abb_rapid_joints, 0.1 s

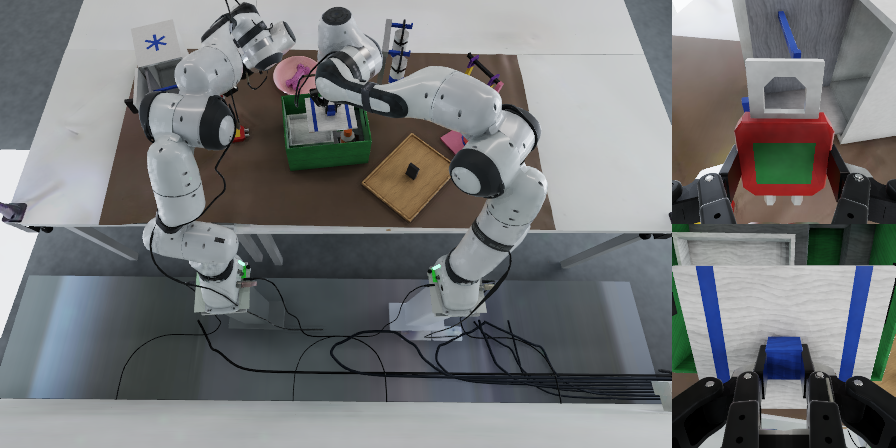R joints 40 10 4 -96 -1 110 37, 449 33 235, 2 5 -100, 15 -99 -4, 27. L joints -14 26 -9 -94 52 86 -132, 600 445 161, -13 82 -56, 99 16 0, 66. Camera -310 20 1193, 36 -1 -93, 1 -100 1
T_ROB_R: MoveAbsJ [39.6,10.1,4.2,-96.4,-0.6,110.0,37.2], vmax, fine, tool0;
T_ROB_R: g_MoveTo 27.0;
T_ROB_L: MoveAbsJ [-13.6,26.4,-9.1,-93.6,51.5,86.2,-132.0], vmax, fine, tool0;
T_ROB_L: g_MoveTo 66.2;

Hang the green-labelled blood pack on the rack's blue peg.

T_ROB_R: MoveAbsJ [41.5,19.4,4.6,-83.8,-1.9,105.0,40.5], vmax, fine, tool0;
T_ROB_R: g_MoveTo 0.2;
T_ROB_L: MoveAbsJ [-15.1,32.1,-6.4,-89.8,56.4,81.8,-132.4], vmax, fine, tool0;
T_ROB_L: g_MoveTo 25.6;
